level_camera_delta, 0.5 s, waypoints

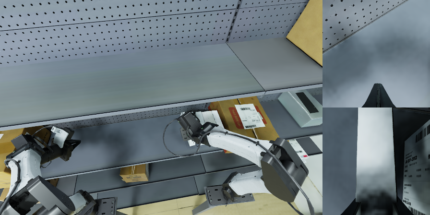R 130 711 409, -1 80 60, 97 -14 21, 26. L -409 653 318, 39 62 68, 87 -1 -49, 0. Camera 807, -2 78 62, 100 2 0

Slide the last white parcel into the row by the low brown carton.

R539497507507510500474 L500500500
